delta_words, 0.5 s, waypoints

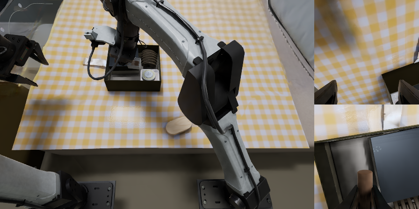R -114 431 353, -30 95 7, 13 -3 99, 14. L -330 375 264, 16 98 8, 25 -12 96, 66. Camera 551, 0 91 41, 100 0 0

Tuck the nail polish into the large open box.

R left 21 up 7 near 11 tipaway 2 ccw 9 tipleft 1 close 14 L up 1 away 1 tipaway 0 open 1
